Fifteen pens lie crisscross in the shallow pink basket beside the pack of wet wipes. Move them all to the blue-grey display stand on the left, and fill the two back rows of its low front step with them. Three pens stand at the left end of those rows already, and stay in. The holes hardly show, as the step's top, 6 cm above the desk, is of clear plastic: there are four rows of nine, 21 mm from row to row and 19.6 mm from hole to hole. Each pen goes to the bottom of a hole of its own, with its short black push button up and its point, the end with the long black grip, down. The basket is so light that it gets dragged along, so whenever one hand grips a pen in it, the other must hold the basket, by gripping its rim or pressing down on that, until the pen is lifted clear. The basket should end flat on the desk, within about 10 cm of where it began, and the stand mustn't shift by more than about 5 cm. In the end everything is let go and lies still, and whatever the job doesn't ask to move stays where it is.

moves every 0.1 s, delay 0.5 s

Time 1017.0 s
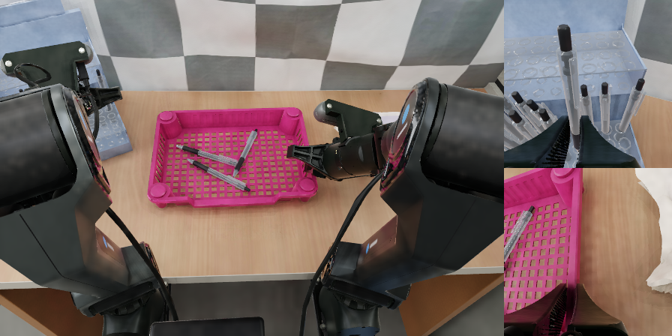C552 R530640358465580549592538504007 L422614378465550579592503539009

R500502497 L501505497
R499503497 L501505497
R499503497 L501504498
R500503497 L501503498
R499503497 L501502499
R499503497
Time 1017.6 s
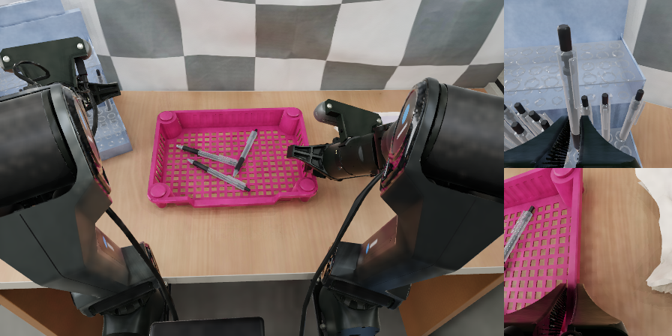C552 R530640358465580549592538504007 L422614379465550579592504539009

R500502497
R499503497
R499503497
R499503497 L500501500502499502500
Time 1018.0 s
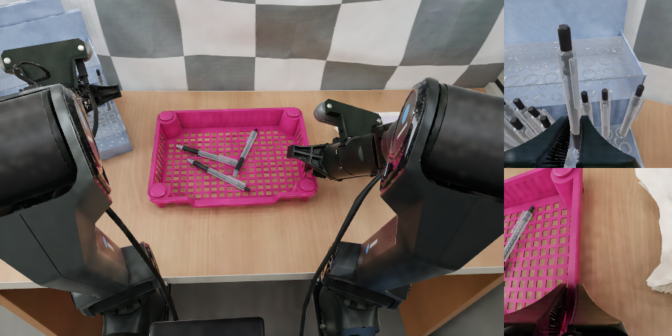C552 R530640358465580549592538504007 L422615378465552578592504539009

R499503497 L500503501503497503500
R499503497 L500504501503498503500
R500503497 L499504502503499502500
R500503497 L499504502
R499503497 L500505503
R499502497 L500506502
